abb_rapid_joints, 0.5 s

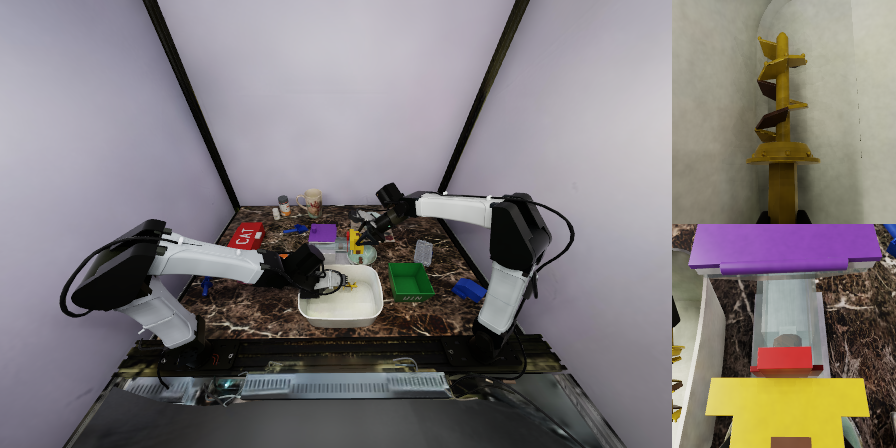R joints 33 106 83 -37 -37 -43, 322 -74 148, 1 72 -69, 100 -5 -4, 42. L joints -64 92 50 -12 -6 36, 185 49 66, 34 -49 -81, -91 3 -41, 14. Camera -170 14 643, 76 -1 -65, -1 -100 0
T_ROB_R: MoveAbsJ [33.2,106.1,83.0,-36.5,-37.2,-43.5], vmax, fine, tool0;
T_ROB_R: g_MoveTo 42.1;
T_ROB_L: MoveAbsJ [-64.3,92.4,50.5,-11.6,-6.1,36.0], vmax, fine, tool0;
T_ROB_L: g_MoveTo 13.5;

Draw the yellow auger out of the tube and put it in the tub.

T_ROB_R: MoveAbsJ [32.8,103.6,83.9,-36.7,-38.9,-43.5], vmax, fine, tool0;
T_ROB_R: g_MoveTo 31.2;
T_ROB_L: MoveAbsJ [-65.0,98.7,49.1,0.8,-5.8,34.2], vmax, fine, tool0;
T_ROB_L: g_MoveTo 0.0;
